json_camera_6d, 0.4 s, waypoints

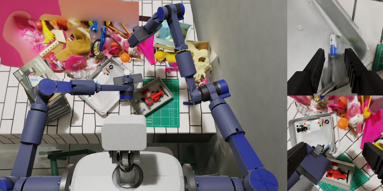R -34 -263 1135, -38 18 91, 72 -56 41, 66. L -90 -92 1331, -6 -8 100, 99 -16 5, 22. Camera 1317, 0 -29 -96
{"right": {"position": [-0.034, -0.263, 1.135], "rotation": [-0.585, -0.807, -0.083, 0.719, -0.563, 0.408], "gripper": 0.066}, "left": {"position": [-0.090, -0.092, 1.331], "rotation": [-0.158, -0.984, -0.084, 0.985, -0.163, 0.051], "gripper": 0.022}}

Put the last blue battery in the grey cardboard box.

{"right": {"position": [-0.034, -0.263, 1.135], "rotation": [-0.585, -0.807, -0.084, 0.719, -0.563, 0.408], "gripper": 0.066}, "left": {"position": [-0.099, -0.093, 1.363], "rotation": [-0.187, -0.979, -0.086, 0.980, -0.192, 0.059], "gripper": 0.021}}
